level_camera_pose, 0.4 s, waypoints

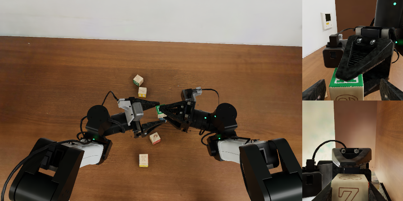R 41 710 303, -97 -1 24, -2 100 -2, 31. L 28 708 294, 97 -1 26, 26 0 -97, 61. Camera 906, 1 90 43, 100 -1 0
R510678326403499524498600498031 L507677324597499526526500403061

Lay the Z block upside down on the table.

R510678326403499524498600498018 L508677325596499528528500404051
